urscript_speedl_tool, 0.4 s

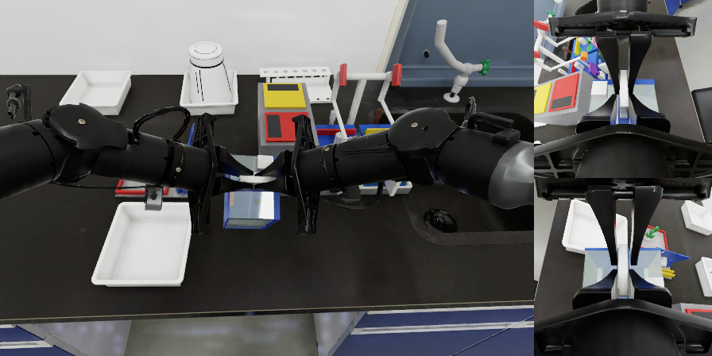R 5 355 302, -76 59 27, -1 -43 90, 10. L -27 349 300, 74 60 29, 1 43 -90, 14. Camera 604, 2 75 66, 100 -3 0

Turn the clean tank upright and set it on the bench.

speedl(in_tool([-0.001, 0.001, -0.001, -0.01, -0.01, -0.01]), a=5) # right
rq_move(255) # right
speedl(in_tool([-0.010, 0.008, -0.015, -0.03, -0.02, -0.01]), a=5) # left
rq_move(169) # left
